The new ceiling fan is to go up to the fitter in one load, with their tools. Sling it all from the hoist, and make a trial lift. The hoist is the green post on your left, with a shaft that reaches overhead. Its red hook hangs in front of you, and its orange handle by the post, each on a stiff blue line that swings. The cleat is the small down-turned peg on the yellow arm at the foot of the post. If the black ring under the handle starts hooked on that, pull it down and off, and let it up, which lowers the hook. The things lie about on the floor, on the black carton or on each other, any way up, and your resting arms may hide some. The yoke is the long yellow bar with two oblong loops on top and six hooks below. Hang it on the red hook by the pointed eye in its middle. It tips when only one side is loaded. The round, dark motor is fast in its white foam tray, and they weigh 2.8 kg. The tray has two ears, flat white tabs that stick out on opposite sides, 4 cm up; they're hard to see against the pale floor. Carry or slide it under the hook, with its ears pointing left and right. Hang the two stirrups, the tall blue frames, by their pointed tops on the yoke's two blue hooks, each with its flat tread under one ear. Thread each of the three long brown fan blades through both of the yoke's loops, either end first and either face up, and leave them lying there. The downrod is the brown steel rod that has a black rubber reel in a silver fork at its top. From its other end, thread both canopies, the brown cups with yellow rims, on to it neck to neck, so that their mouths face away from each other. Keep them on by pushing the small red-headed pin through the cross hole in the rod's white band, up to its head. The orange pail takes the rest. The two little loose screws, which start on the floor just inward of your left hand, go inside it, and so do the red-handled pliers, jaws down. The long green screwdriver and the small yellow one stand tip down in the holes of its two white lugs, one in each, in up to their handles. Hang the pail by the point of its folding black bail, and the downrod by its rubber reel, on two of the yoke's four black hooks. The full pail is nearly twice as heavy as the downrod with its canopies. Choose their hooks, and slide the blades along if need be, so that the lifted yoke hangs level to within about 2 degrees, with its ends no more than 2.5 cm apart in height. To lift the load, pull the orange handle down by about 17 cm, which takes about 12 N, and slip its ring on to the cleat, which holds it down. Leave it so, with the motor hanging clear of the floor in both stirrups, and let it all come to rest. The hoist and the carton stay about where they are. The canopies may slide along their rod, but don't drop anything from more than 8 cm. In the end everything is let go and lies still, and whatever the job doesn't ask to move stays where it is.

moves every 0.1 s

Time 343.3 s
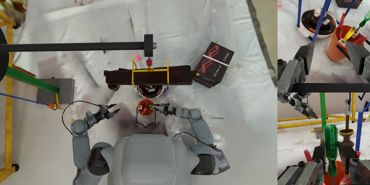C579 R504834294403501523523500597021e595785205 L445830292571550550568471432049e415771171

R502517502
R501515501
R501513501
R501509501
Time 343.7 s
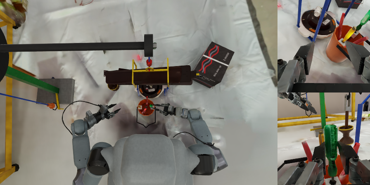C579 R504839294403501524524500597021e592787207 L445830292571550550568471432049e415771171

R501508500
R500508499e491504501
R500509500e491505502
R501509501
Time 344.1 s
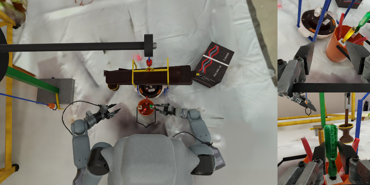C579 R504842294403501524524500597021e590788207 L445830292571550550568471432049e415771171

R501508500
R501504499500500500523
R501503499500500500523
R501503499500500500520
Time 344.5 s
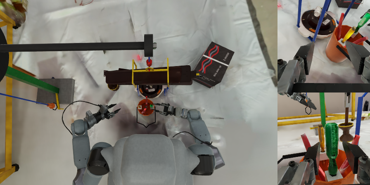C579 R504843294403501523523500597040e589788208 L445830292571550550568471432049e415771171

R500501500500500500506
hold
hold
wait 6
R511500498 L485497500500495498500
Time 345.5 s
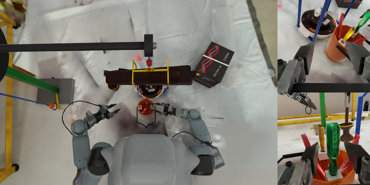C579 R505843294403501523523500597043e590788208 L445830292571549550568470433049e415771170

R522500496 L471493500499490497500
R530502495 L463493498498487498500
R526499493500500498500 L463492498499487498500
R522495493501501496500 L463492498499487497500
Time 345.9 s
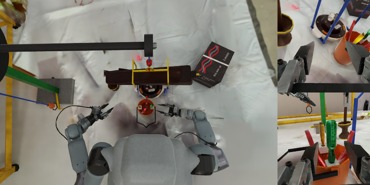C579 R514843292403502524524499597043e595785206 L431826293563547561577467446049e418770167

R519491493502501496500 L462493498498487497500
R512483492504501493500 L462493498498487498500
R507476491505501490500 L463493499498487498500e503493492
R502470490506501491500 L464493498498487498500e501492492
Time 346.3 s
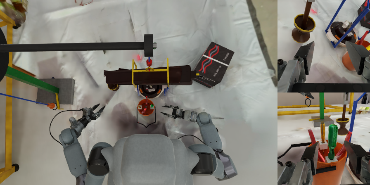C579 R519837289404513526525492596043e602778196 L417822293553547571584462462049e421769164

R500469490506501491500 L463494497498487498500
R500469488506501490500e509478467 L462493497498487498500
R500469489506500490500e506479469 L465495497498487499500
R500472490507500490500 L465494498497487499500e498491493
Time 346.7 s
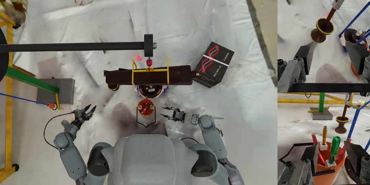C579 R520827285408526529524481595043e606769185 L402820293540548578589459479049e423768163

R500476490509500490500 L465493498497487499500e494489492
R500480489508499492500 L468495497497489500500
R500485489508498492495 L468495497497488500505
R501489489509498492495 L465495498497487500505e497493495
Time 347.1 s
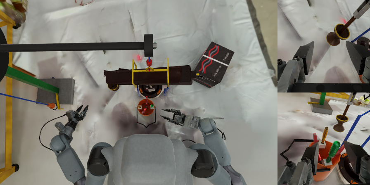C579 R520821280411535531520467592041e608762177 L388818293526551582591458498052e422766161

R500490489508498493500 L469493500498488500500e491489494
R499495488510497493500 L470497496495489501500
R500498487512496493500 L467497496495487501500
R500499489509497495500 L472494500497489501500
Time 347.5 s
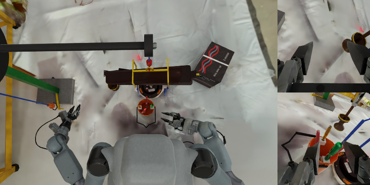C579 R520820275414540532511453588039e606758171 L375816292511557582590460516054e421765160

R500504489510496495500 L474494501498487502500e498495497
R499509485513494494500 L470494500497484503500e498493495
R499517483514493494500e497495492 L475499497495484504500
R499521484515492495500e500496496 L477497499497484505500
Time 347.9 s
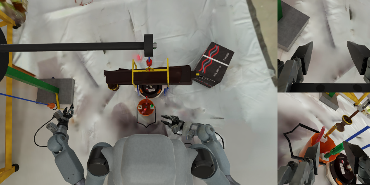C579 R519824270415541533498436577039e604757168 L363815291488561578586466539054e423765160

R498529482514491497495 L482495501498484505500e510507502
R497533483512492498495 L486496502498485505500e508506503
R499525488507495499500 L494498503499491503500
R498525489506495500500e521499524 L496499503500492502500
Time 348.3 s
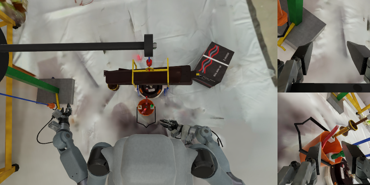C579 R518835265413538531490424564034e609757172 L357814292470562573578473556054e426768161

R496531489508493500500e519505529 L493499501499490504500e502501501
R498538487508492499500 L494498502499489504500e497498499
R498538488509493500500 L496500501499490504500
R498535490508494501500e502515524 L497500502499491504500
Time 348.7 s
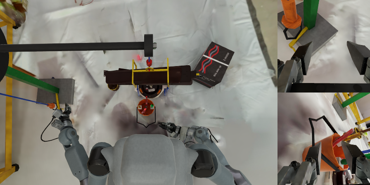C579 R516848261410534527484416551034e612761181 L353814291455561565570479568054e427770162

R499531491506495501500e505512526 L498500503500492504500e495500502
R500527492505495500500 L498498503500493503500e486493498
R501516495502497499500 L501502500499497501500
R501506499e510497515 L498501501499493504500
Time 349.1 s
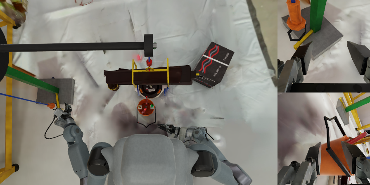C579 R515856258409533525481413545034e613764188 L351814291445558560564483575054e425771164

Re515493518 L494501499498486507500e494509512
R501501498 L498501504499484507505e493514518
L498501505499485507505
Re510495515 L498502505499485507500
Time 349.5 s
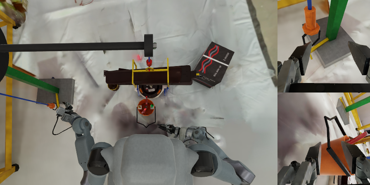C579 R515856258409533524481413545034e617763192 L348814291428553546548490587058e425776170

Re512494519 L497503504499484507500
R500501498 L497504504499484507500e496520534
L497505504499484507500e495518535
Re506496512 L496503504498484508500
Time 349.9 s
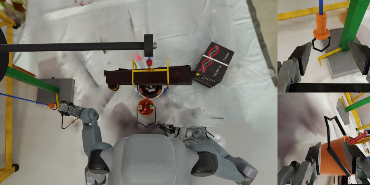C579 R515856258409533525481413545034e620761197 L345814291412542522523497597058e426786186

Re508496515 L497504503499484508500
L497505503499484508500
L496506502498484507500
L498505504499491503500
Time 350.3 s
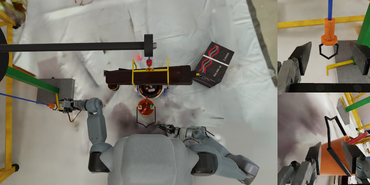C579 R515856258409533524481413545034e622760200 L343814292405532502502500600058e429792201

Re503498506 L500504503e510505512
Re503498506 L501502499e509503503
hold
hold
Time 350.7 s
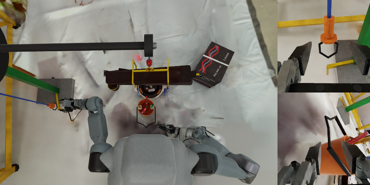C579 R515856258409533524481413545034e622760202 L343815292405532500500500600058e432793203

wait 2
R489505502
R479509504
R483507502
R488507502e496507509
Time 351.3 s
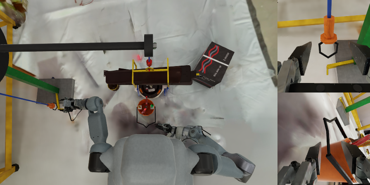C579 R509858260409532525481413545034e620764202 L343815292405532500500500600058e432793204

R487508502e496508511
R490505500
R497503499
R501503500
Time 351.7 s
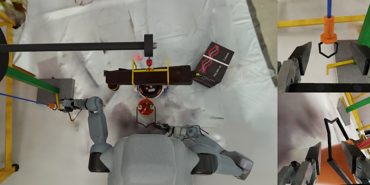C579 R506859260409532524481413545034e619766204 L343815292405532500500500600058e432793204

hold
hold
hold
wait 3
R498501499499497502500
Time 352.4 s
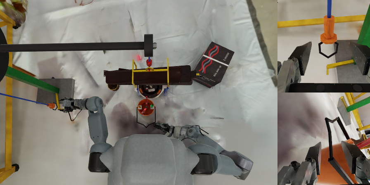C579 R506860260409533524481413545034e619766204 L343815292405532500500500600058e432793204

R496502500498494503500
R496504503499494503500
R495504503499495503500e498506523
R494504501499496502500e500504523
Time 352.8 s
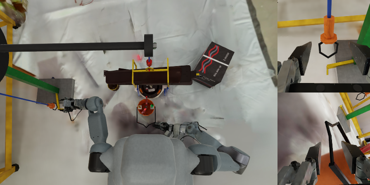C579 R504861260405528516481413546034e617769211 L343815292405532500500500600058e432793204

R495504500
R496503500
R494502500
R494502501e500501514
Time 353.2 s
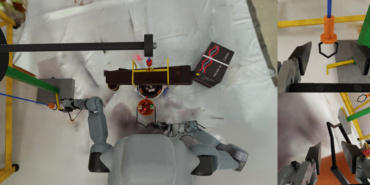C579 R501862261405528514481413545034e616771214 L343815292405532500500500600058e432793204

R493502501e501500517
R497502499
R499501499500499500466
R500500501500500500466
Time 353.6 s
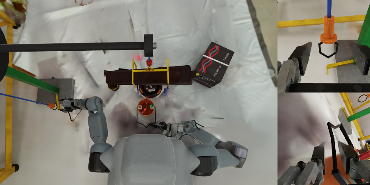C579 R500862261405528514481413545014e617770218 L343815292405532500500500600058e432793204

R500499501500500501478
R501501500500500500495
R501501499500500500495
R500501499500500500495
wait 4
R501492500491500499495
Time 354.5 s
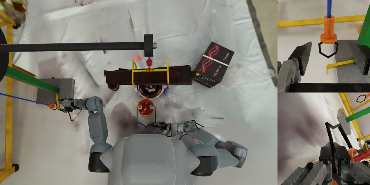C579 R500862261405528514482414548006e617770218 L343815292405532500500500600058e432793204

R501483502483500499495
R500475503482499499495
R499474505482499499495e514484520
R498474507482499500495e512484525
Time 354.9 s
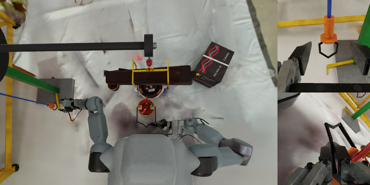C579 R500854262405532505481432570006e621765223 L343815292405532500500500600058e432793204

R498475508483499500495
R498476510483500500495
R499477512482500500495
R499478513482499500495
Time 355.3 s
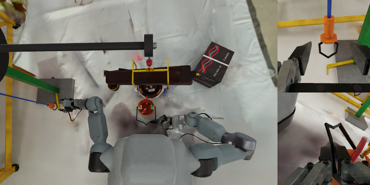C579 R500845266405532496481454587006e624761230 L343815292405532500500500600058e432793204

R499479515482499499495
R499481517482500499495
R499482517483500499495
R499484519483500499495
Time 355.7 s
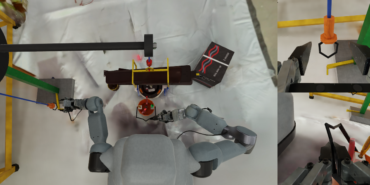C579 R500838272405530487480480596006e624759238 L343815292405532500500500600058e432793204

R499485520482500499495
R499487521482500499495
R499489522482500499495e489508513
R499491523482500499495e487511512
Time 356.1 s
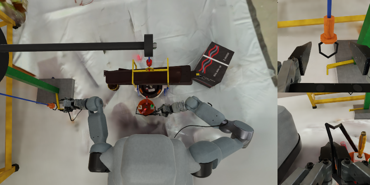C579 R500833278406526479480504598006e621761244 L343815292405532500500500600058e432793204

R499492525482501499495
R500494525482501499495
R500496526482501499495
R500497525482501499495
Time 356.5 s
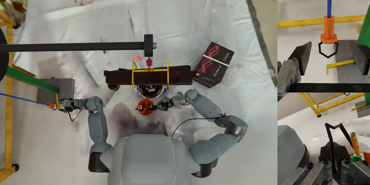C579 R499830288406518472480535592006e615765251 L343815292405532500500500600058e432793204

R500498525483502498495
R500495514490506499495
R501491503497510500495
R502487494499512500495
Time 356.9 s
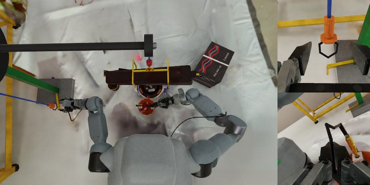C579 R500829293403517480490546588006e616764250 L343815292405532500500500600058e432793204

R501483491500512501495
R506480490500511503495
R512479490499511505495
R521481491499512506495
